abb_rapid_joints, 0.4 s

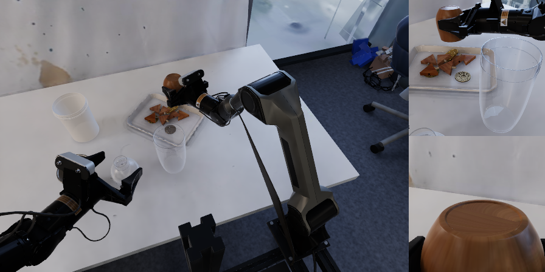R joints 5 130 -65 -18 -53 15, 544 -119 102, 88 44 -16, 43 -90 -11, 76. L joints -43 64 -13 9 -29 -10, 231 88 188, 68 -65 -34, -68 -73 1, 100. Camera -119 -6 718, 56 -19 -81, -31 -95 0
T_ROB_R: MoveAbsJ [5.3,130.4,-65.1,-17.8,-53.3,15.2], vmax, fine, tool0;
T_ROB_R: g_MoveTo 75.8;
T_ROB_L: MoveAbsJ [-43.2,64.0,-13.2,9.0,-28.8,-10.4], vmax, fine, tool0;
T_ROB_L: g_MoveTo 99.8;

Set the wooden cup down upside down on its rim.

T_ROB_R: MoveAbsJ [4.0,131.5,-63.9,-5.1,-57.3,5.3], vmax, fine, tool0;
T_ROB_R: g_MoveTo 60.2;
T_ROB_L: MoveAbsJ [-48.6,82.2,-17.3,3.9,-40.6,-6.1], vmax, fine, tool0;
